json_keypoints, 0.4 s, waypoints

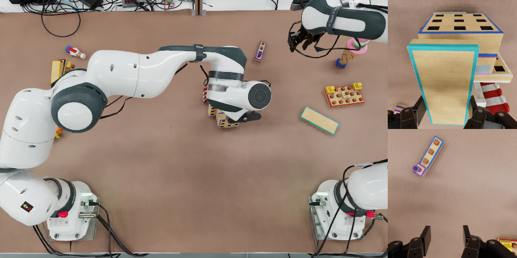R 577 -397 205, 0 1 -100, 22 -98 -1, 50. L 399 -123 140, 48 8 -87, -14 99 1, 64. Camera -89 23 1038, 35 1 -94, 0 -100 -1
{"right": {"points": [576.8, -397.7, 324.8, 568.8, -362.4, 205.1, 584.2, -431.1, 204.5]}, "left": {"points": [341.2, -132.3, 244.6, 393.2, -81.8, 140.3, 405.0, -164.5, 139.6]}}

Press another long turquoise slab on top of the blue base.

{"right": {"points": [576.9, -397.1, 324.6, 569.6, -362.5, 204.7, 585.0, -430.6, 204.4]}, "left": {"points": [341.0, -131.9, 240.5, 395.9, -101.9, 135.9, 402.3, -144.4, 135.9]}}
